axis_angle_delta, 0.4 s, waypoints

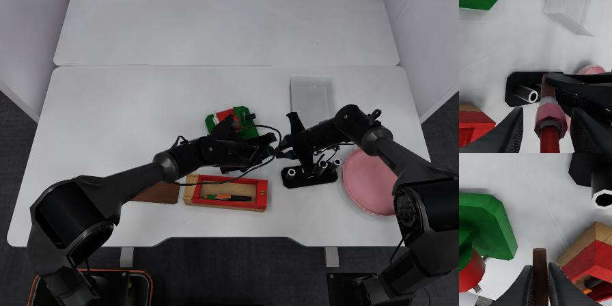R 338 -135 115, 7 56 -83, -94 -23 -24, 12. L 315 -87 152, 28 -65 -70, 21 -67 71, 37. Camera -4 -4 876, 41 0 -91, 0 -100 0

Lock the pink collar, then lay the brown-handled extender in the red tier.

right position: 0.0 -0.1 0.0; rotation: -0.42 0.76 -0.49 0.5; gripper: 0.0
left position: 0.3 -0.3 0.2; rotation: -0.32 -0.81 0.49 1.3; gripper: 1.4
